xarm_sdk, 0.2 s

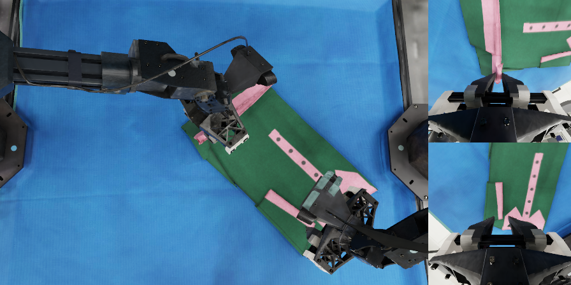R -143 -206 58, 19 25 -95, 80 -60 0, 35. L 32 -4 81, -7 -10 -99, -74 -66 12, 13. Camera -156 13 792, 22 -3 -98, 1 -100 3
right.set_servo_cartesian([-143.2, -205.7, 57.8, -180.0, -18.6, 52.9])
right.set_gripper_position(435)
left.set_servo_cartesian([32.1, -4.3, 81.0, 173.3, -1.5, -48.2])
left.set_gripper_position(160)

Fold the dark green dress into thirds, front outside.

right.set_gripper_position(426)
left.set_servo_cartesian([54.1, 18.6, 99.3, 166.3, -0.9, -47.7])
left.set_gripper_position(0)
